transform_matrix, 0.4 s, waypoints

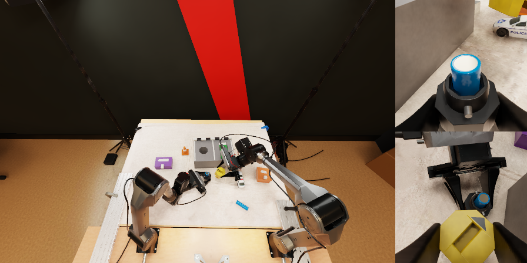R 281 -50 128, -8 68 -73, 94 31 18, 46. L 295 25 20, 49 -79 -37, -85 -53 0, 46. Camera -68 43 876, 63 4 -77, 2 -100 -3
right matrix: -0.342 0.936 -0.084 0.281 0.667 0.305 0.679 -0.050 0.661 0.176 -0.729 0.128; gripper: 0.046
left matrix: 0.201 -0.848 0.491 0.295 -0.316 -0.530 -0.787 0.025 0.927 0.003 -0.375 0.020; gripper: 0.046

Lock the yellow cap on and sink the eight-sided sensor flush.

right matrix: -0.510 0.846 -0.156 0.285 0.597 0.479 0.643 -0.009 0.619 0.234 -0.750 0.131; gripper: 0.000
left matrix: 0.200 -0.848 0.490 0.295 -0.318 -0.529 -0.787 0.025 0.927 0.001 -0.375 0.020; gripper: 0.002
